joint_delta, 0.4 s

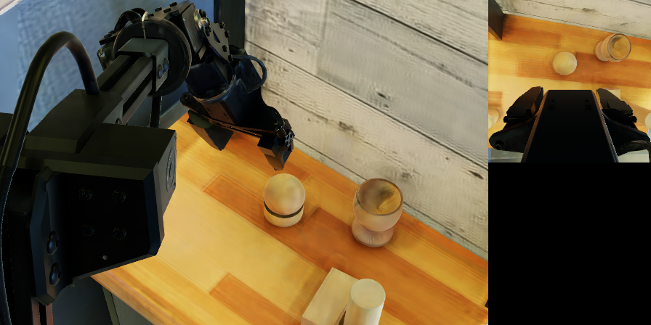R joints 33 24 4 -22 52 35, 360 173 137, 33 -16 -93, 15 -97 22, 56. Camera 13 -121 671, 48 41 -78, 66 -75 0

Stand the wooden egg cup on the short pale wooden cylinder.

R391521493591426334500
